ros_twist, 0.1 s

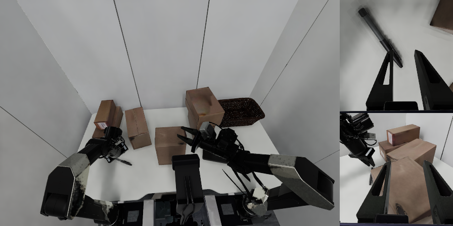R 234 -20 288, 52 85 1, 85 -52 -2, 41. L 259 295 83, 33 0 -94, 53 -83 19, 28. Camera -106 36 799, 66 -2 -75, -6 -100 -3

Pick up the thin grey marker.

right_twist: {linear: {x: -0.002, y: 0.009, z: 0.004}, angular: {x: 0.04, y: 0.04, z: -0.01}}
right_gripper: {position: 0.042}
left_twist: {linear: {x: -0.004, y: 0.070, z: -0.044}, angular: {x: -0.16, y: 0.60, z: 1.10}}
left_gripper: {position: 0.028}
